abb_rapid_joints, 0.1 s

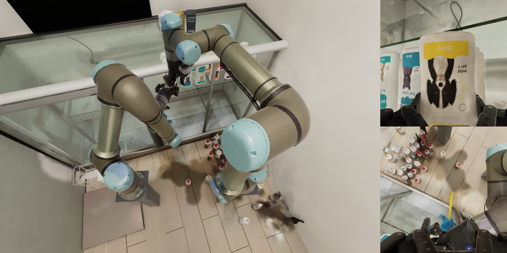R joints 115 -86 84 -89 -91 -15, 419 31 1023, -1 0 -100, -64 77 0, 55. L joints 43 -58 135 -244 -60 -6, 579 80 884, 94 -27 -19, 27 96 0, 70. Camera -197 1 1631, 52 -3 -86, -5 -100 1
T_ROB_R: MoveAbsJ [114.6,-86.1,84.3,-88.6,-90.6,-14.7], vmax, fine, tool0;
T_ROB_R: g_MoveTo 55.4;
T_ROB_L: MoveAbsJ [43.3,-58.4,134.9,-244.2,-60.3,-5.7], vmax, fine, tool0;
T_ROB_L: g_MoveTo 70.4;

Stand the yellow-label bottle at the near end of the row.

T_ROB_R: g_MoveTo 55.7;
T_ROB_L: MoveAbsJ [42.5,-56.2,128.1,-237.8,-49.7,-8.9], vmax, fine, tool0;
T_ROB_L: g_MoveTo 30.2;
